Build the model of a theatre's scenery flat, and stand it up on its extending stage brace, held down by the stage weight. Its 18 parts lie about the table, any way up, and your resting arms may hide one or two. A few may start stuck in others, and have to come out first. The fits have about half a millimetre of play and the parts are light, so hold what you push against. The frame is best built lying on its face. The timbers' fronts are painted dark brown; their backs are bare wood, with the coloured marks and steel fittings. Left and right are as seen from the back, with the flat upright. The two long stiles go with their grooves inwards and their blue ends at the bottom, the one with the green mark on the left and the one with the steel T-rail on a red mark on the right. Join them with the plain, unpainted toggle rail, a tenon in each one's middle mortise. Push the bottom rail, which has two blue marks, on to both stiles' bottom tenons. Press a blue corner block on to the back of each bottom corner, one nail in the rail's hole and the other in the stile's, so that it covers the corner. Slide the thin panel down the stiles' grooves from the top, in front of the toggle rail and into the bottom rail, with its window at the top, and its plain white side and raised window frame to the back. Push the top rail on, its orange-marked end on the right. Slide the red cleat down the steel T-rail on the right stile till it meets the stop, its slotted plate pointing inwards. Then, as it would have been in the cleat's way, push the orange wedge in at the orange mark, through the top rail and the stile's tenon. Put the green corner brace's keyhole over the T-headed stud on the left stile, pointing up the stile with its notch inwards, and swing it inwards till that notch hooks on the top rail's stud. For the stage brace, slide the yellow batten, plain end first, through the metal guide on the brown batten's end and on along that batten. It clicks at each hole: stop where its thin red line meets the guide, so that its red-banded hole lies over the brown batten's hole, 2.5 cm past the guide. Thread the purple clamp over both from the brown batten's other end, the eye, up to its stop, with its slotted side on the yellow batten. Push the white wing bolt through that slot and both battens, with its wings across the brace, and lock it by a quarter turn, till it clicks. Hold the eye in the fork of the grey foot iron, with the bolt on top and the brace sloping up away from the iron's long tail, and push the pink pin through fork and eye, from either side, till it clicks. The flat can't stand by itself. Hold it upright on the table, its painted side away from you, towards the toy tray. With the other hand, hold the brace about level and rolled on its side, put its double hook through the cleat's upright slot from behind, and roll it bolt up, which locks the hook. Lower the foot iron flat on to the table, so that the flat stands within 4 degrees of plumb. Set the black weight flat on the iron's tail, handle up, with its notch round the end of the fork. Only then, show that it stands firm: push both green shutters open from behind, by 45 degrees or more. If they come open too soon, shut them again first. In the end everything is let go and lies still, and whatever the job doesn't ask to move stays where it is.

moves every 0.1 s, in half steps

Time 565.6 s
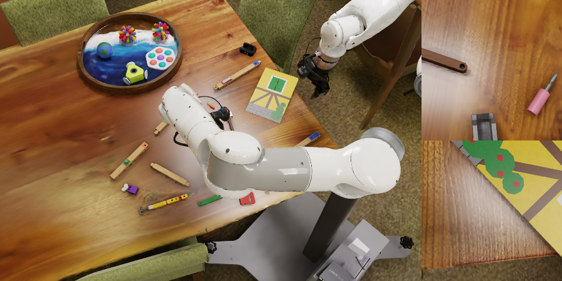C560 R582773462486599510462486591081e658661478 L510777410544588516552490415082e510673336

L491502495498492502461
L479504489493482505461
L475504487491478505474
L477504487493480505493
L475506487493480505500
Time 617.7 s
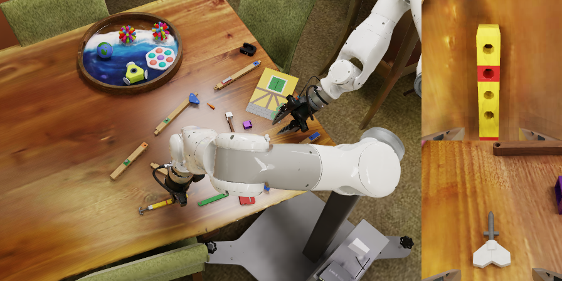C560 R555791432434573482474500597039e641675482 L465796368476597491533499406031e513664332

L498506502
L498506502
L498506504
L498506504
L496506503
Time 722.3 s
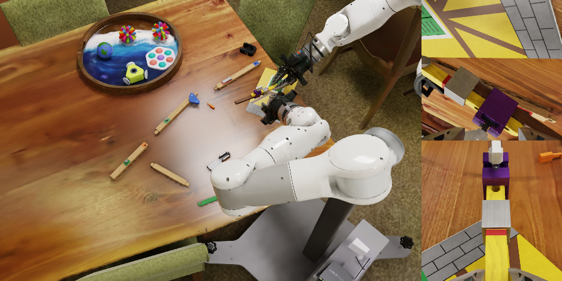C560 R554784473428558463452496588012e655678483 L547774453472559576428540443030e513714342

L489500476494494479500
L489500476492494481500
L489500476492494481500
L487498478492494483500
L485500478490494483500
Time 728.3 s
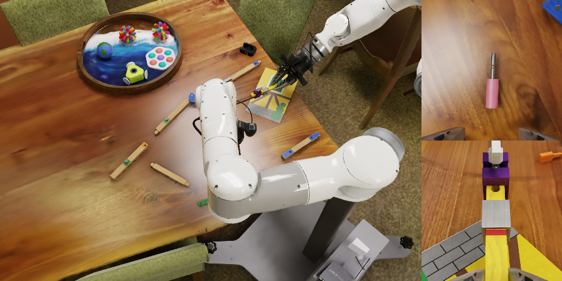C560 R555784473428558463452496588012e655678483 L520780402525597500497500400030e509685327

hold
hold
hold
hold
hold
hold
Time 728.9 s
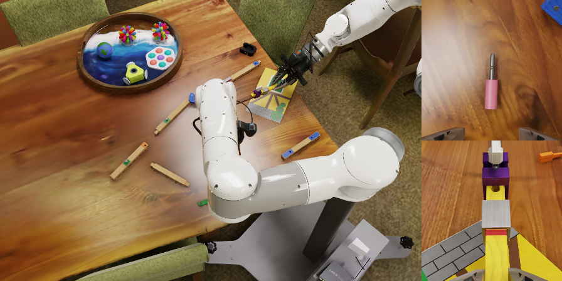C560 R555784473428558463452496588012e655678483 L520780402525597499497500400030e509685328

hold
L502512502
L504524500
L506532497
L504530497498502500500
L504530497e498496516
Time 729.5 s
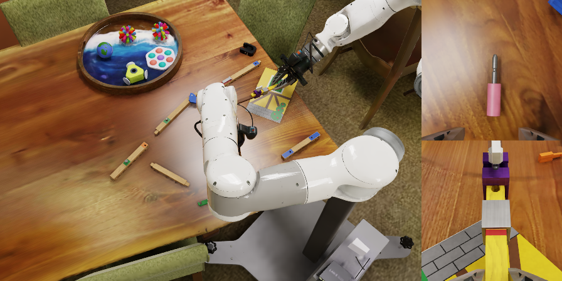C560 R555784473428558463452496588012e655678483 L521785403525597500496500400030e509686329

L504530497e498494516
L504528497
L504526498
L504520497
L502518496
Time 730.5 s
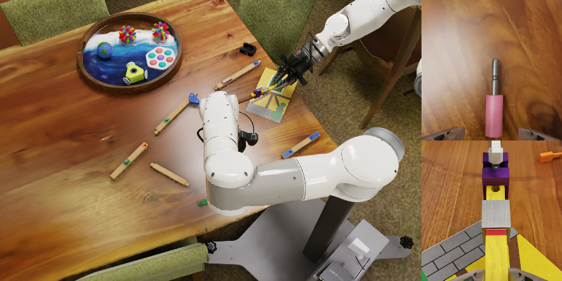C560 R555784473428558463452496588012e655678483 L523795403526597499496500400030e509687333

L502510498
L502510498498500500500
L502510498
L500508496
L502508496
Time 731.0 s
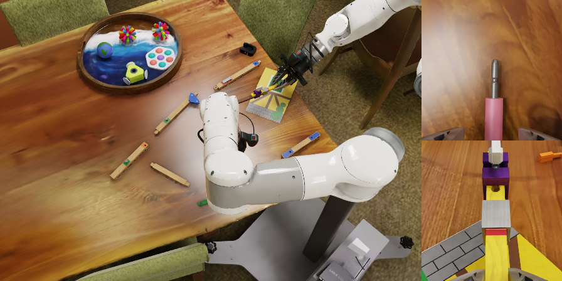C560 R555784473428558463452496588012e655678483 L523796403526597499496500400030e508688333

L502510498
L502510498
L500510496
L500510496
L502510496
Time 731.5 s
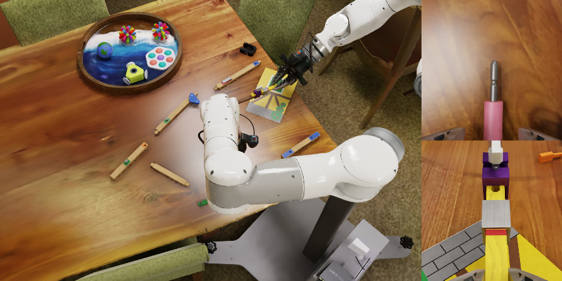C560 R555784473428558463452496588012e655678483 L523798403526597499496500400030e508688334

L502510498
L502510498
L502510498
L502510496
L502510496
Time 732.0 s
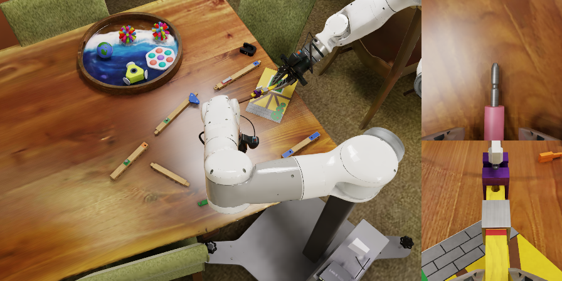C560 R555784473428558463452496588012e655678483 L524800403526597499496500400030e508689334

L502510496
L502508498
L500508498
L500510498
L500508496
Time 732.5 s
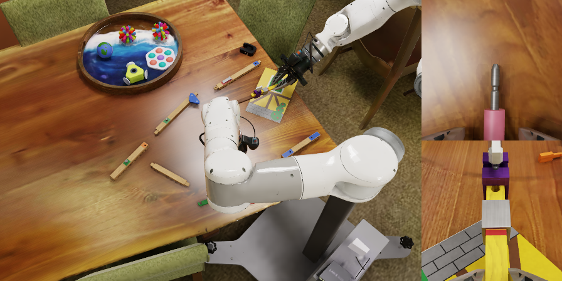C560 R555784473428558463452496588012e655678483 L524801403526597499496500400030e508690335

L502504496
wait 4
L502504498
hold
L500502498500500500470
L500500500500500500470
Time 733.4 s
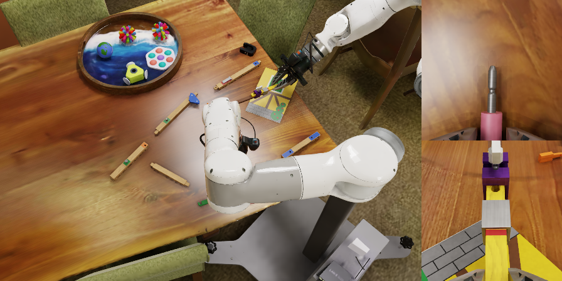C560 R555784473428558463452496588012e655677483 L524802402526597498496500400013e508690335

L500500500500500500484
L500500500500500500491
L500500500500500500491
L500500500500500500491
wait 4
R486478466505498493490 L500474500500496502491
R470454434508498487490 L500446500502490502491
R468452434505496493490 L498456504506488503491
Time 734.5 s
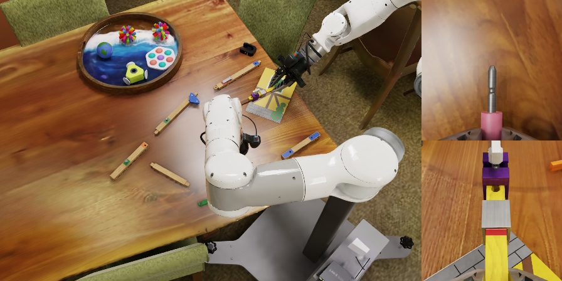C560 R551779466431564465451496587012e655672482 L524796402524597500501500400010e509688332

R483472458502496496490 L498482504503490504491
R491484477502498496490 L500496502503492504491
R487482478502500496490 L500494504504492502491
R487482476504500497490 L498494502504490502491
R487480474504498497490 L498494504503490504491
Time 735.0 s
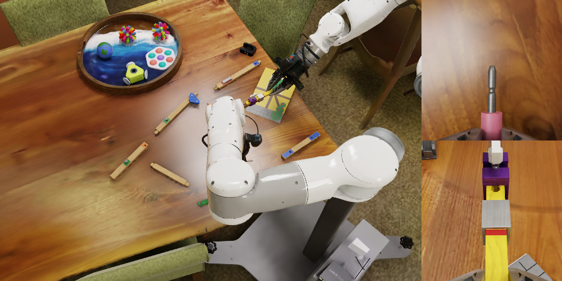C560 R548775459435568466450495587012e653667480 L524795402521598504510502401010e509687328

R487482474 L500494504503490504491
R488486484502500498490 L500496504504494502491
R490488483502500496490 L498496502505486505491
R489484478502498496490 L496496502507474507491
R490486481 L500496500507478505491
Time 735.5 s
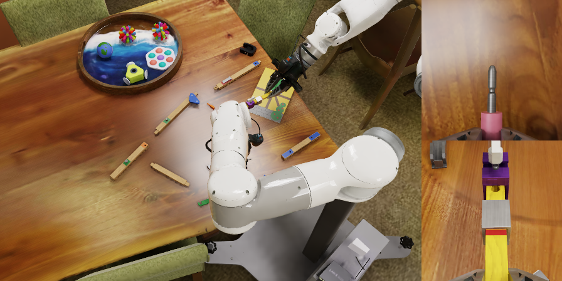C560 R546772454437570467449496586012e651664479 L524795402516598510523506403010e510688323

R490490483505498495490 L502496500507476505491
R488492480505500493490 L500496500509468505491
R485490474505498493490 L502496500512466503491
R487496476507496489490 L502496500512464503491
R487496476509496489490 L502496500510464503491
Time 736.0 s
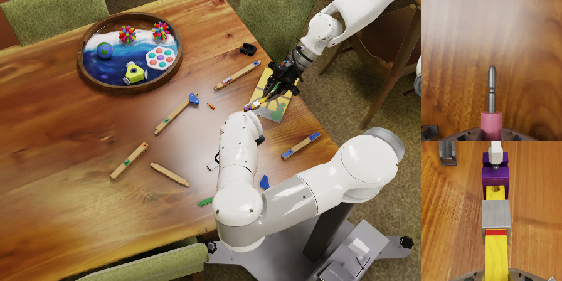C560 R544771449444577469447496585012e644659477 L523794402506597523552517416010e514689314

R485494478507498489490 L502496500510466501491
R487498476507496489490 L502494502512464499491
R485496478509496489490 L500496500512464499491
R486496480509498489490 L500496500510464497491
R484496480507498489490 L500496500508464497491
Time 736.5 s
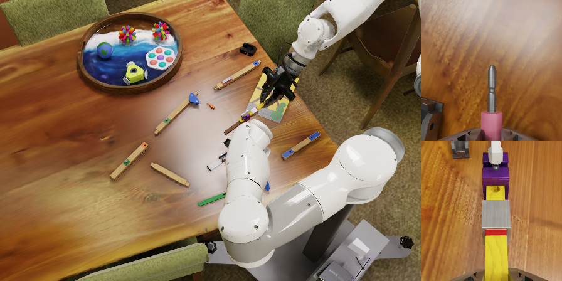C560 R542771443454585474445496583012e635654473 L523794401497595532577523440010e517691307

R484498480508498487490 L500494502508464497491
R484496480507496489490 L500494502509464495491
R485496478507496489490 L498494500509464493491
R484496480509498489490 L498494500507464493491
R485496478509496489490 L498496500505464493491e500496500
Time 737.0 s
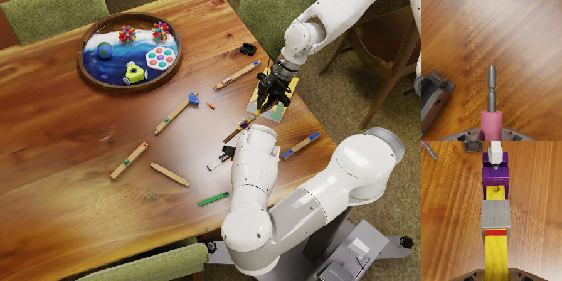C560 R539771437466591479442497582012e624651467 L522793401490593536594521471010e519692304

R486496482507496491490 L498496502505466493491
R487496488505498495490 L500498500502480496491
R489492491505500495490 L500498500500482496491
R491490489505500493490 L498496502503478494491
R489486489505498493490 L500496502503480494491
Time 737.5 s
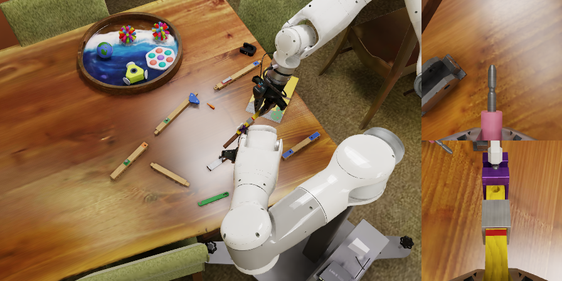C560 R537770433473595483441498581012e618649462 L522793400487593535598516493010e518692304

R491490493503498494490 L500496502502486496491
R491490495502498496490 L498496504502486496491
R493492493502500496490 L498498502500484496491
R493490491503500494490 L498498504500486496491
R493492493503498494490 L498496504500488496491
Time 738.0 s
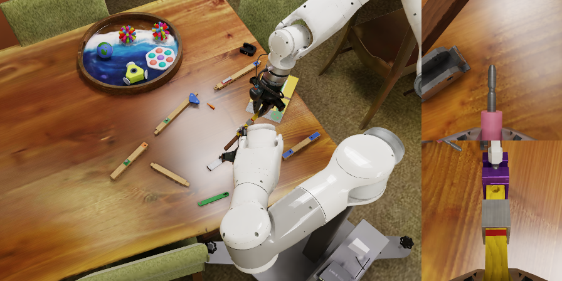C560 R537769431478596485440499580012e614648459 L522793400487593533599512506010e518692305

R491492495 L496496502500488498491
R494494497502500498490 L498498504502492500491e495490507
R496494498 L500498504502492498491e495488507
R495492495502498498490 L500500498498492496491
R495494495502498496490 L498500500498492498491
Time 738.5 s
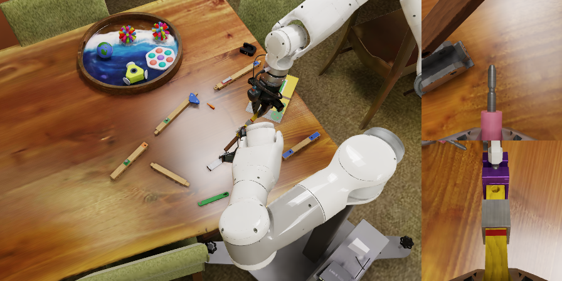C560 R536768430481597486439500579012e612647457 L522793400486594532598510514010e517691306

R493494495 L494498503500492500491
R492494497502500498490 L498496504502492498491
R494494497 L496496503502492498491
R495494495502500498490 L496496502500492498491
R496494498 L498498502500492500491
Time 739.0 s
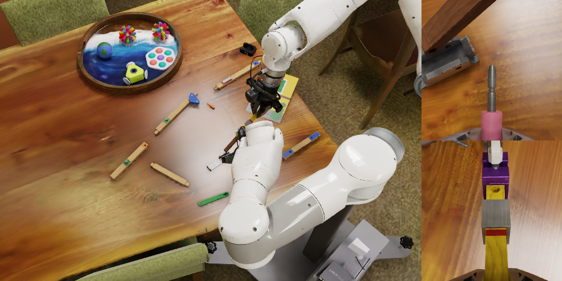C560 R535767429483598488439500579012e610647455 L522792400485594531597508521010e517691307

R497494496500498498490 L495498505500494500491
R496494498 L500498504500494498491
R494496499 L496496502500480496491
R496498500 L494496501499468492491
L496496500497464490491
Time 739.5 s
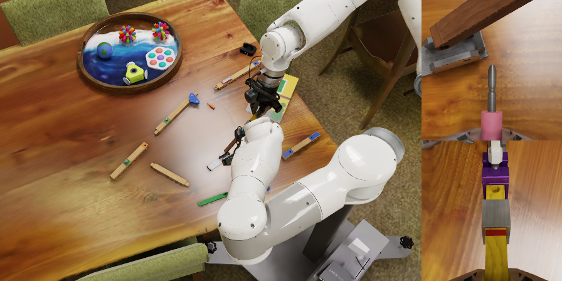C560 R535766429484598488438500579012e610647454 L522792399485595526592504538010e516691309

L492496501497462492491
L494494503497462494491
Re495494489 L494494503499464494491e489488525
Re495494489 L494494503500480496491e494488513
L494500497
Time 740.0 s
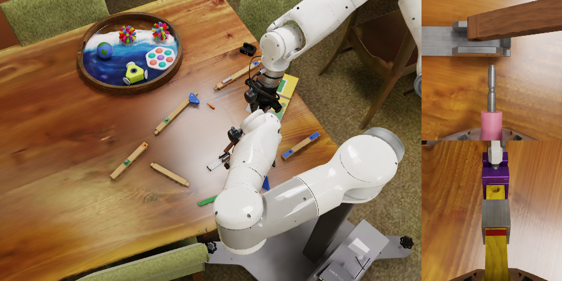C560 R535766429484598488438500579012e609646453 L521792399485597521579500561010e514690313

hold
L496498502
L496498502
L496498502
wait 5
R500502500 L500506500
R500506500 L500514500
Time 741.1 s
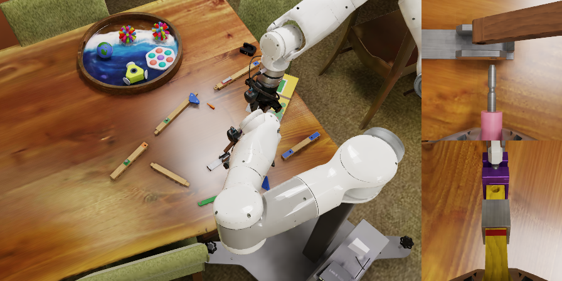C560 R535766429484598488438500579012e609646453 L520792399484597521579500561010e514690313

R500504500 L502514498
R500506500 L502510498
R500506500 L502508500
R500508500 L504510498
R500508502 L504510498
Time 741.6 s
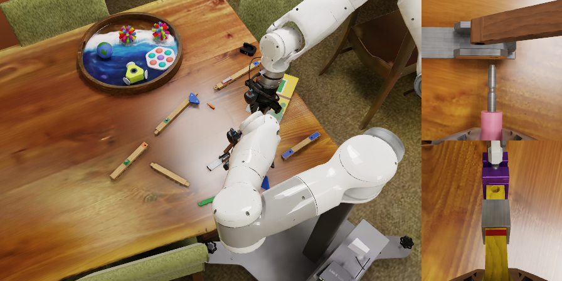C560 R535767428484598487438500579012e609647453 L520794399484597521579500561010e513690314

R500510502502502498490 L502510498
R500508502 L502508498
R500508500 L502510498
R500508500 L504510498
R500508500 L504510498
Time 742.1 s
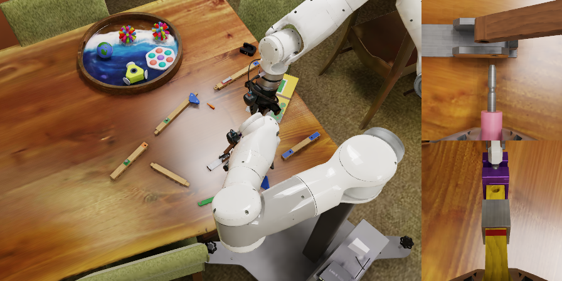C560 R535769428485598488439500579012e608648453 L520796399484597521579500562010e513691315

R500508500 L504510498
R500508502 L502510498
R500508502 L502508498
R500506502 L502506500
R500506500 L502506500
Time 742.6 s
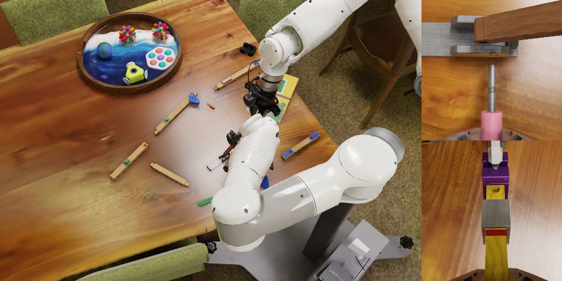C560 R535771429485598488439500579012e607648453 L520797399484597521579500561010e513691315

R500506500 L502508498
R500506500 L504508498
R500504500 L504508498
L502508498
L502508498
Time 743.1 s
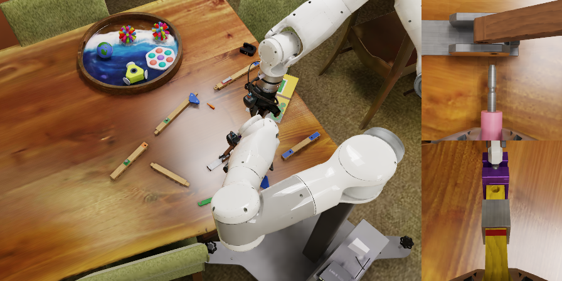C560 R535771428485598489439500579012e607649453 L520798399484597521579500561010e513692316

L502506498
L504508498
L504508498
L504508498
L502506500
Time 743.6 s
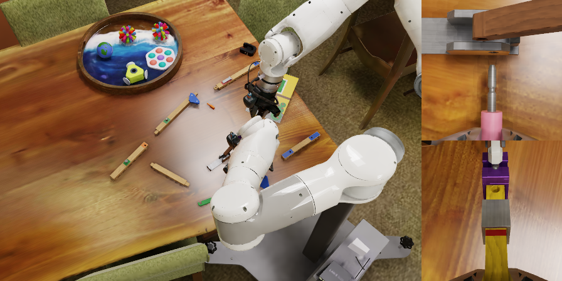C560 R535771428485598489439500579012e607649453 L520799399484597521579500561010e513692316

L502508498
L502506498
L502504498
hold
L504502500
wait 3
R500502500 L500500500
R500504500 L498500502
R500506502 L498500504
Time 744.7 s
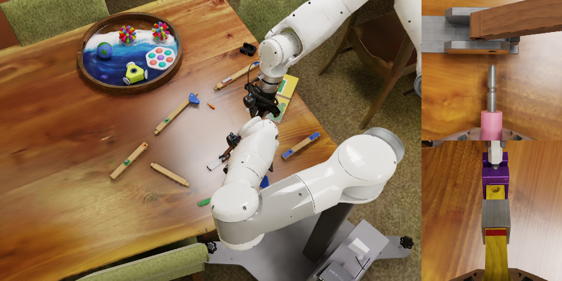C560 R535772428485598489439500579012e607649453 L521800399484597521579500562010e513692316

R500508502 L497502506
R500508502 L498500504
R502506502
R502506504
R503506504
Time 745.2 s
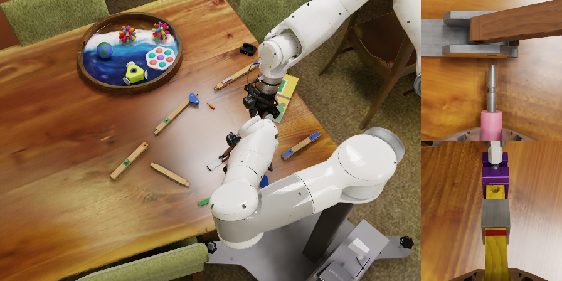C560 R535773429485598488439500579012e606650453 L520800400484597520579500561010e512692317

R503506504
R503506504
R504504502
R506504503
R506504503
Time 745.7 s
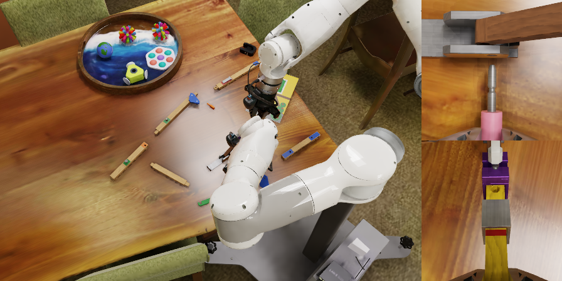C560 R535774429485598489439500579012e606650453 L520800400484597520579500561010e512692317

R506504503
R504504502
R504506502
R504504502
R506504503
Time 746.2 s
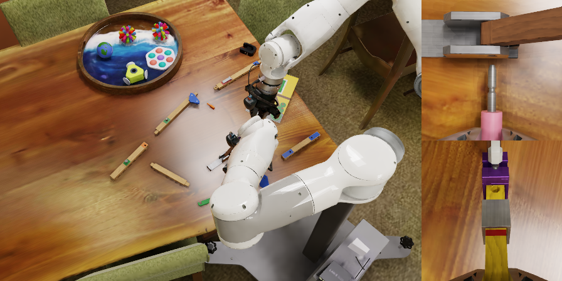C560 R535775430485598489439500579012e606651454 L520800400484597521579500561010e512692317

R506504503
R506504503
R504504502
R504506502
R504506502
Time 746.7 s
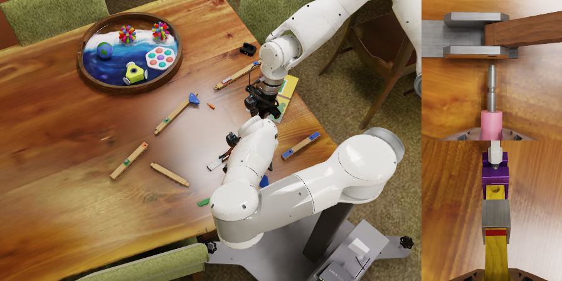C560 R536776430485598489439500579012e606651454 L520800400484597521579500561010e512692317

R504502502
R504502502
R504502502
hold
hold
R500500498
L500502500
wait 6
L502500500500502502491
R500498498500500502490 L504500500
L504502498
hold
